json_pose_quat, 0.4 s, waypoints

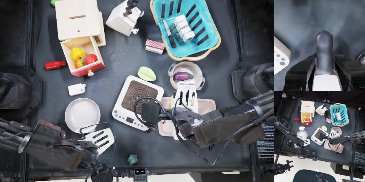R -69 -126 141, 33 -2 -94, -94 10 -33, 37. L -179 148 80, 1 -1 -100, -46 89 -1, 19. Camera -97 5 699, 13 0 -99, -4 -100 0
{"right": {"position": [-0.069, -0.126, 0.141], "rotation": [0.116, -0.662, 0.731, -0.119], "gripper": 0.037}, "left": {"position": [-0.179, 0.148, 0.080], "rotation": [0.004, -0.236, 0.972, -0.004], "gripper": 0.019}}

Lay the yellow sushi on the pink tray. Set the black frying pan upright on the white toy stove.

{"right": {"position": [-0.093, -0.174, 0.118], "rotation": [0.101, -0.665, 0.731, -0.115], "gripper": 0.000}, "left": {"rotation": [0.005, -0.237, 0.972, -0.004], "gripper": 0.000}}
